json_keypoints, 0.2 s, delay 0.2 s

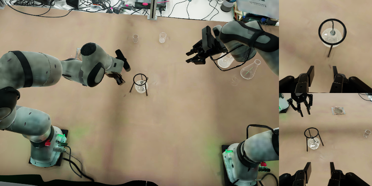R 434 -195 292, 1 71 -71, 100 -1 0, 41. L 331 156 178, 14 -30 -94, -84 -54 5, 41. Camera -230 22 1211, 43 2 -90, 9 -100 2
{"right": {"points": [432.1, -279.6, 376.7, 403.3, -194.4, 291.6, 464.0, -195.3, 291.8]}, "left": {"points": [314.7, 191.9, 291.5, 305.5, 139.4, 179.8, 356.7, 172.1, 176.8]}}

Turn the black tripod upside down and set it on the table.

{"right": {"points": [432.0, -279.6, 376.7, 403.3, -194.5, 291.6, 463.8, -195.4, 291.8]}, "left": {"points": [306.8, 168.5, 285.1, 300.4, 117.3, 172.7, 352.5, 147.8, 172.0]}}
